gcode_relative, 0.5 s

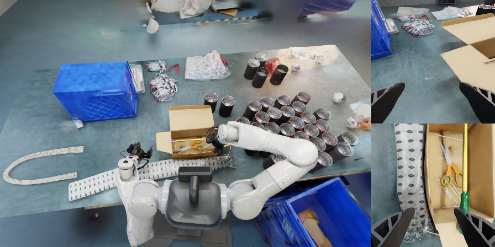R 338 -132 220, 12 22 -97, 99 9 14, 60. L 358 296 168, 79 -22 -56, -28 -96 -2, 82. Camera -136 32 1288, 51 1 -86, 1 -100 0

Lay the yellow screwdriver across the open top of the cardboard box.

M2
